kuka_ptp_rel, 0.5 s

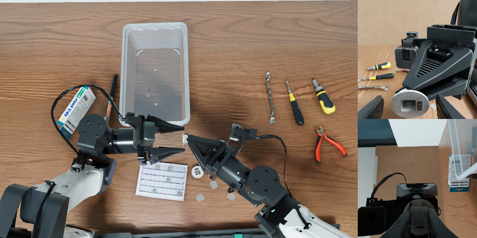R joints 44 64 10 52 -8 91, 230 -2 209, 63 77 -3, -3 -1 -100, 16. L joints -16 87 22 63 75 1, 234 27 211, 3 -100 0, -100 -3 1, 47. Camera 24 4 926, 34 3 -94, 0 -100 -3

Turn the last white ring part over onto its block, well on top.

R: PTP_REL {A1 0.02, A2 -0.09, A3 0.00, A4 -0.07, A5 0.02, A6 0.00}
R: GRIP(10.2)
L: PTP_REL {A1 0.47, A2 0.01, A3 -1.96, A4 -0.05, A5 0.64, A6 -0.08}
L: GRIP(47.5)
